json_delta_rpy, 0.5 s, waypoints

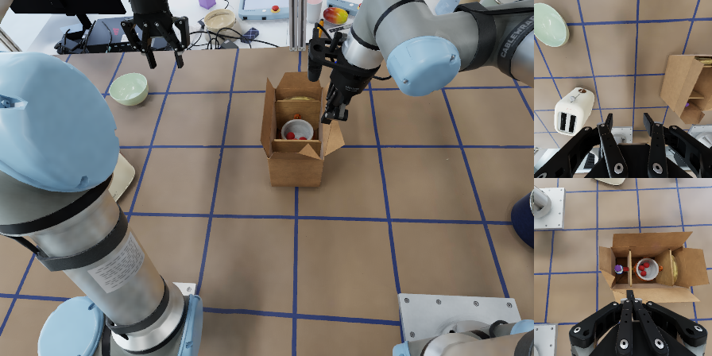R 459 -69 239, 1 26 -97, 100 -3 0, 0. L 555 300 323, -30 1 -95, -2 -100 0, 62. Camera 1 -2 775, 49 10 -87, 6 -100 -8

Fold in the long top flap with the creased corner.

{"right": {"position": {"x": 72.2, "y": -33.1, "z": -0.1}, "rotation": {"roll": 0.0, "pitch": 0.1, "yaw": 0.1}}, "left": {"position": {"x": 0.2, "y": 0.1, "z": -0.1}, "grip": 0.70}}
